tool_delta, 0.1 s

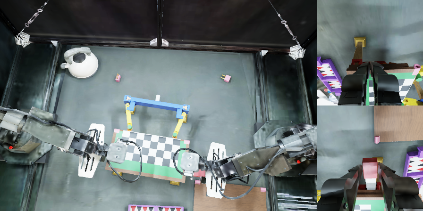R 153 810 68, -26 96 1, -16 -3 -99, 25. L -158 793 119, 26 96 -4, 16 -1 99, 0. Camera 924, 1 94 35, 100 -1 0

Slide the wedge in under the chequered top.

R483500504500500500475 L500500500500500500500
